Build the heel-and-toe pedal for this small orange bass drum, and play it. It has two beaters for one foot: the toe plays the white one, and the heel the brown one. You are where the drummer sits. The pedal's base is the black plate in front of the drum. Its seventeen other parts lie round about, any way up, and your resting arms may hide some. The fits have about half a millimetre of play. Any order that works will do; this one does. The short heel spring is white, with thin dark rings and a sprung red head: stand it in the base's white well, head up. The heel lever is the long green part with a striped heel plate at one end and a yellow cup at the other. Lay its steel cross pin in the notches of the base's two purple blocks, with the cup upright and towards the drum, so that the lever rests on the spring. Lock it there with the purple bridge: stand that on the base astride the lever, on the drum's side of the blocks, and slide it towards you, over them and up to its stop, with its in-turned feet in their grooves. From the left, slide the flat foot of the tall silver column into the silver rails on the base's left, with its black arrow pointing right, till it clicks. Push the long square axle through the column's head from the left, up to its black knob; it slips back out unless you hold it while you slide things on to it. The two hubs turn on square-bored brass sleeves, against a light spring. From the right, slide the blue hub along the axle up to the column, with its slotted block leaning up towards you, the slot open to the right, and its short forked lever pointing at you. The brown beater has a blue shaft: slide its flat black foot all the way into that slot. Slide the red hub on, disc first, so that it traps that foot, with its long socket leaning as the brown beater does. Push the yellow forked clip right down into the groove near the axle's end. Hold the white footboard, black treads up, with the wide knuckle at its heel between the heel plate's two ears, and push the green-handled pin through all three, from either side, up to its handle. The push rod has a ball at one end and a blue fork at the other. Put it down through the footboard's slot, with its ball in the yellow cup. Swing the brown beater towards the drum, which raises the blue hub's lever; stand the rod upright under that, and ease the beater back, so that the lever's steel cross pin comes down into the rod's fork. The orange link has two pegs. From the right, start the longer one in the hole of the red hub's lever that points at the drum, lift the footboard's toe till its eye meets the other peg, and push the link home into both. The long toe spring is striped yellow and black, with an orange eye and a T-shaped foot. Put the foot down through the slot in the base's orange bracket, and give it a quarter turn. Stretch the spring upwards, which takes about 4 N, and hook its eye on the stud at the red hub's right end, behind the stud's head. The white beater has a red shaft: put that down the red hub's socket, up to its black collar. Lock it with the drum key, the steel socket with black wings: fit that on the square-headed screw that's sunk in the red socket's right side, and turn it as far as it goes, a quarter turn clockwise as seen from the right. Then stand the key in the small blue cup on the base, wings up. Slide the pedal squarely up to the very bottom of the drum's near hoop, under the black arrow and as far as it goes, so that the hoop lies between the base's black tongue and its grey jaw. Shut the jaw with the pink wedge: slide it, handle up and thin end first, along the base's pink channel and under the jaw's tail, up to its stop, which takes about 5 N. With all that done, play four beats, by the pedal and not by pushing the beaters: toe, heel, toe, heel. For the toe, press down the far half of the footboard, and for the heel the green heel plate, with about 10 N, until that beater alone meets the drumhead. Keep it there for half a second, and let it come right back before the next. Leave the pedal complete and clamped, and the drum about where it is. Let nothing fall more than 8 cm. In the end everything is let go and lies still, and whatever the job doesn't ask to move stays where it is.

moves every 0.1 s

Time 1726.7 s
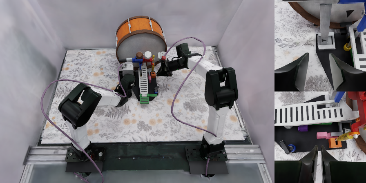C559 R526689393413549509506492599005 L483692394499529596600504500041

L507486516505496497500
L506491513503497497500
L507492513503498498500
L507491514503498497500
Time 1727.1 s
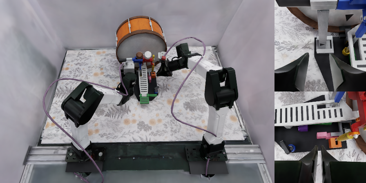C559 R526689393413549509506492599005 L484691397497528596600503502041

L507490513503498497500
L505490511503498497500
L503490508503499497500
L502490507503498498500
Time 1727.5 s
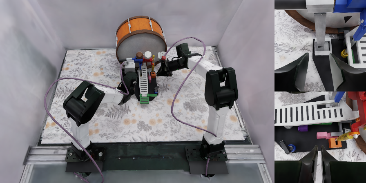C559 R526689393413549509506492599005 L485692398497527596600503502041

L502490507503498498500
L502490507503498497500
L502491506503499498500
L501493504
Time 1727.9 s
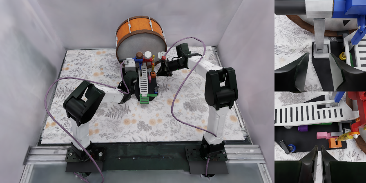C559 R526689393413549509506492599005 L486690399497526596600502503041

L500496503
L500498502
L500498501
hold
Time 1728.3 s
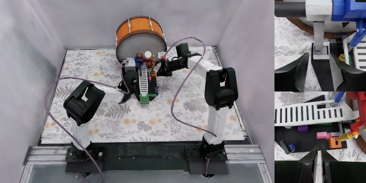C559 R526689393413549509506492599005 L486689400497525597600501503041

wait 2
L500501502
L500501503
L500502508
L500503511
L500503515
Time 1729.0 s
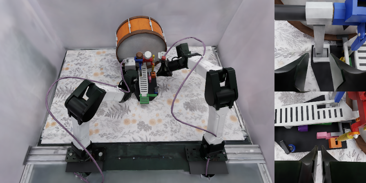C559 R526689393413549509506492599005 L486689402496524597600501505041

L500504515
L501504515
L502504513499503500500
L503504510499504500500
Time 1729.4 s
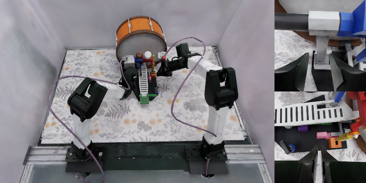C559 R526689393413549509506492599005 L485690407493524597600500507041

L504504509499504501500
L505504508498504501500
L505504509499504501500
L504504506498504501500
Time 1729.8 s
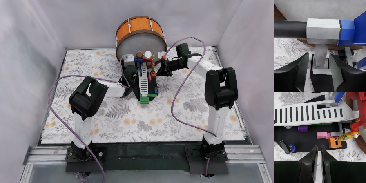C559 R526689393413549509506492599005 L485690410494523597600499507041

L503505504498504502500
L503505504498503502500
L504505503498503502500
L504505501498503502500
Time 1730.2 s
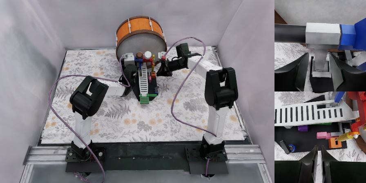C559 R526689393413549509506492599005 L485690411494523597600498507041

L503506500497503502500
L502505499497503502500
L502505499497503502500
L502506499497504502500
L502505499498503502500
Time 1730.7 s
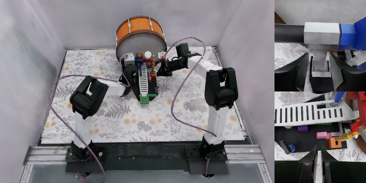C559 R526689393413549509506492599005 L485690412495524597600498506041

L502504499498502502500
L501502499
L501502499
hold
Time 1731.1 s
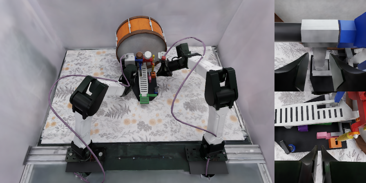C559 R526689393413549509506492599005 L485692411496526597600500504041

hold
hold
hold
L500499500501500500460
L501499500501500500460
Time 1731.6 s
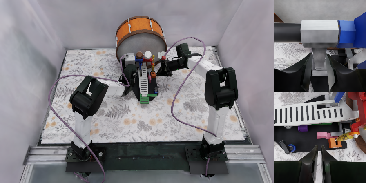C559 R526689393413549509506492599005 L485691411496526597600500504027

L501500500501500500473
L500500500501499498482
L500500500501499498482
L500499500501499498482
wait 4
L498500502501497498490
L497500504501496498490
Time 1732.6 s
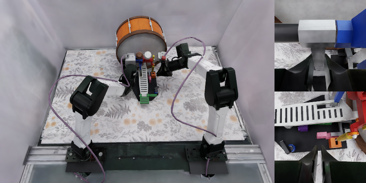C559 R526689393413549509506492599005 L486692411497526597600502503018

L496499506501494498490
L494499508501493498490
L493499510501492498490
L491499511501491498490
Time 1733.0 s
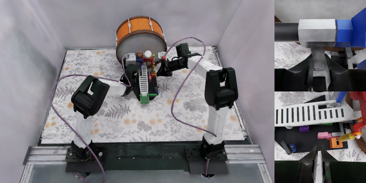C559 R526689393413549509506492599005 L486691412494525597600502505018

L491499510501492498490
L490499509501492498490
L489499508501492498490
L488499509501492498490
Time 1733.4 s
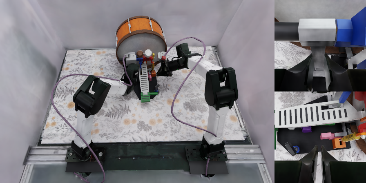C559 R526689393413549509506492599005 L486691413492524597600502508018

L488499509501492498490
L487499509501492498490
L486499510501492498490
L486499511501492498490
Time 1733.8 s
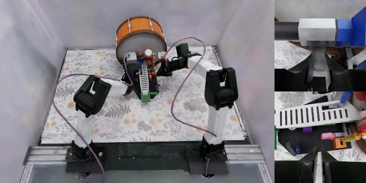C559 R526689393413549509506492599005 L486691414490523597599502510019

L486499511501492498490
L486499511501493498490
L486499511501494498490
L486499511501494498490
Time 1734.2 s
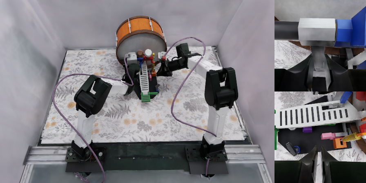C559 R526689393413549509506492599005 L486691414488523597599502511019

L486499511501494498490
L486499511501494498490
L486499511501494498490
L486499511501494498490
L485499510501493498490
L484499509501492498490
L483499508501491498490
L482499508501490498490
L481499507501489498490
L480499506501488498490
L479499505500487498490
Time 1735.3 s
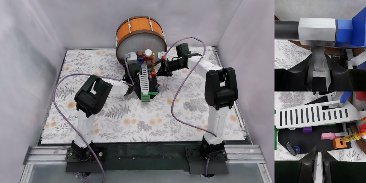C559 R526689393413549509506492599005 L486691414487523597599502513019

L478499504500486498490
L478499504500487498490
L478499504501488499490
L478499504501489499490
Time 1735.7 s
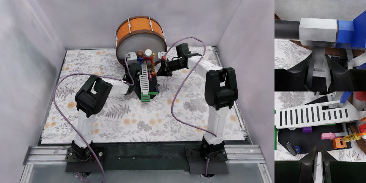C559 R526689393413549509506492599005 L486691414485523596599501515020

L478499504501489499490
L478499504501489499490
L478499504501489499490
L479499504501489500490
L479499504501489500490
L478499503501488500490
L477499503501486500490
L476499502501485500490
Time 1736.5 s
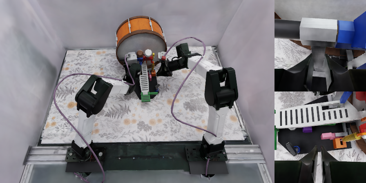C559 R526689393413549509506492599005 L486691414485523596599501516020

L475499501500484500490
L475499501500484500490
L474499500500484501490
L474499500500485501490
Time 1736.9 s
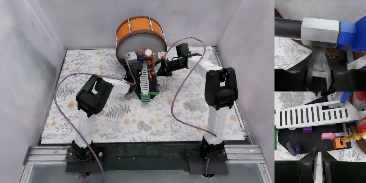C559 R526689393413549509506492599005 L486691414481523595598499520021

L474499500500486502490
L474499500501487502490
L475499500501487502490
L475499500501487502490
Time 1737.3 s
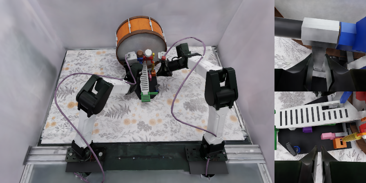C559 R526689393413549509506492599005 L486691414480523595598499521021

L475499500501487502490
L475499500500487502490
L475499500500488502490
L476499499500488502490
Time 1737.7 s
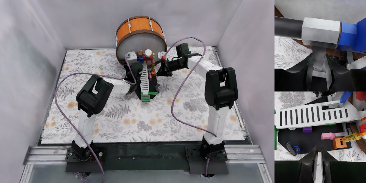C559 R526689393413549509506492599005 L486691414479524595598498522021

L477499498501489503490
L478499497500489503490
L478499496500489503490
L479499495501489503490
L480499494501489503490
L479499494500489503490
L479499495500490503490
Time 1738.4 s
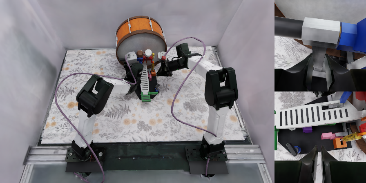C559 R526689393413549509506492599005 L485691414479523595597498522021

L480499495500490503490
L480499495500490503490
L480499495500490503490
L481499495500491503490
L481499496500491503490
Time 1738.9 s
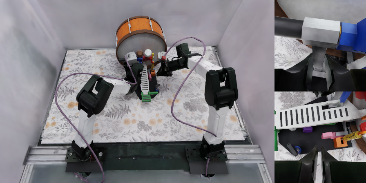C559 R526689393413549509506492599005 L485691413476523594597498525021

L483499496500492503490
L484499497500494503490
L484499497500494503490
L489502497499499503490
L493504497498504504490
L495505497497507504490
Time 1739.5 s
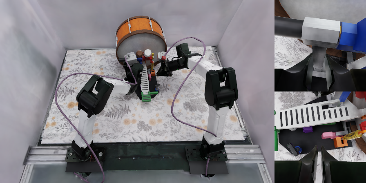C559 R526689393413549509506492599005 L485691413476522595597498525021

L498506498496510504490
L501508498494513505490
L504509498493516506490
L504509498493516507490
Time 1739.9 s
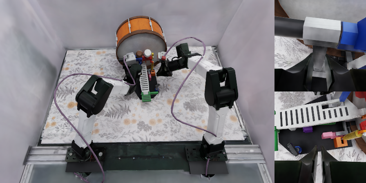C559 R526689393413549509506492599005 L485692413479522595597496522021

L505510498493516507490
L507511497492517507490
L506511497493515507516
L506511497493514507516
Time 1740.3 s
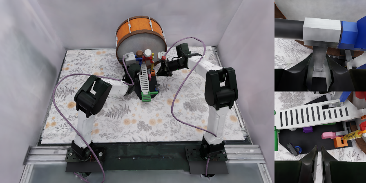C559 R526689393413549509506492599005 L484692414483523596598497518027

L506511497493513507515
L512508496494514506500
L513507496494513506500
L513507496494513506500
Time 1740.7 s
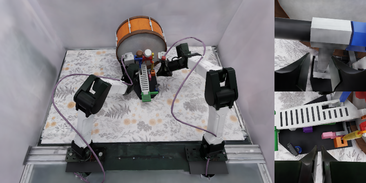C559 R526689393413549509506492599005 L483693414484524596598497518036

L513507496495513506500
L513506495495512505500
L512504496496510504500
L512501498498508502500
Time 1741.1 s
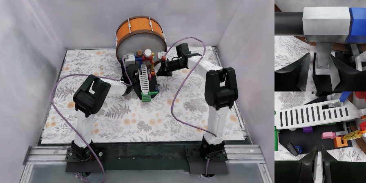C559 R526689393413549509506492599005 L483695413488528595599504512036

L511497500500506500500
L511494501501505498500
L510492502502503496500
L509491502503502496500
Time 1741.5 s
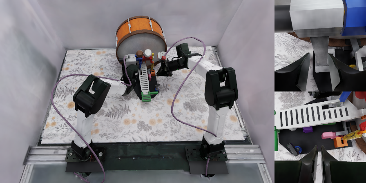C559 R526689393413549509506492599005 L484697412491531595599507508036

L507490503504501496500
L505491503503500496500
L505492503503500497500
L504493502503500497500
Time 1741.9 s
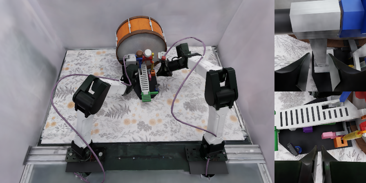C559 R526689393413549509506492599005 L484696412492530595600506507036

L504494502503500497500
L504495502502500498500
L503497501
L502499500
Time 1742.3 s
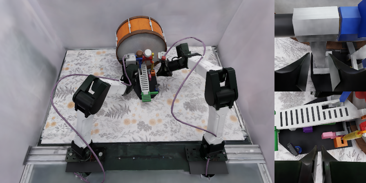C559 R526689393413549509506492599005 L485695413492528596600504507036

L502499500
hold
R501497500 L503498496
R502494500 L504498493500501500500
R505482499500505500500 L503496485
R508470499501509500500 L503496478
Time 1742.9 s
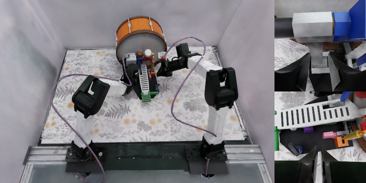C559 R526689393413549509507494600005 L486692411494527596600502506036

R515457497503516501500 L500499472
R520446495506521502500 L498501472
R518451498507518503500 L495505478498499502500
R518450500508520505500 L490499485498501500500
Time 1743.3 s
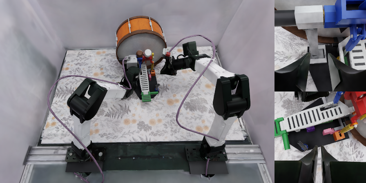C559 R530676390415547523521492597005 L488689405497526596600501503036

R519456500507523506500 L487493490499504498500
R522460492505526508500 L486480494500511494500
R523452492507527510500 L485469499502516491500
R522445493509527513500 L483463500503520491500
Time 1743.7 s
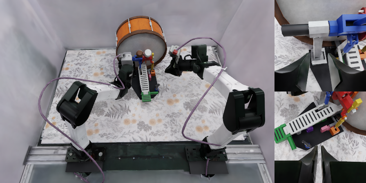C559 R536667385419542541542492591005 L484678404506522597600493495036

R522446492510526515500 L486463497504523491500
R521451490509525517500 L492466489505526494500
R521455488509524519500 L495468484506528495500
R520457488509522520500 L498471483507528497500
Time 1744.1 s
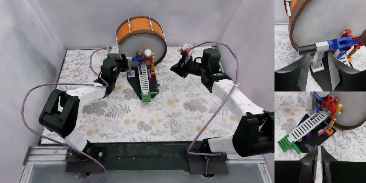C559 R541655379425528560561495579005 L479661403527512595595482475036

R519458487510521520500 L499471484509529499500
R515464492509517517500 L501475486510528501500
R512470495508513514500 L501478485511528503500
R509479501506509509500 L501482483511527504500
